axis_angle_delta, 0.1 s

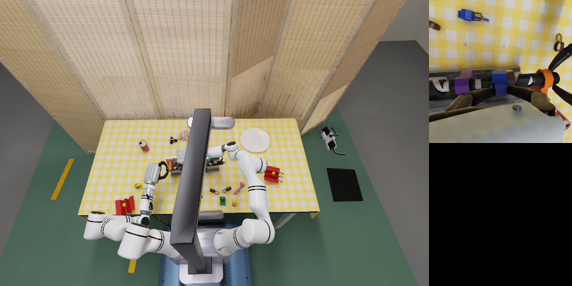R 418 88 218, 1 16 -99, -8 98 16, 16, tips -7 80 131, -5 120 138, -14 89 85, -32 88 81, -51 93 79. L 409 185 195, 42 -72 -55, 85 11 51, 22, tips 13 73 133, 16 119 139, 20 86 84, 37 87 77, 56 94 73. Camera -163 -44 1365, 53 -3 -85, -5 -100 1

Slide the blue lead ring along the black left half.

right position: -0.1 1.5 0.0; rotation: 0.48 0.88 0.01 0.3; gripper: 0.0; index: 0.0 0.0 0.0; middle: 0.0 0.0 0.0
left position: 0.0 0.0 0.0; rotation: 0.52 -0.52 -0.68 0.2; gripper: 0.0; thumb: 0.0 0.0 0.0; index: 0.0 0.0 0.0; middle: 0.0 0.0 0.0
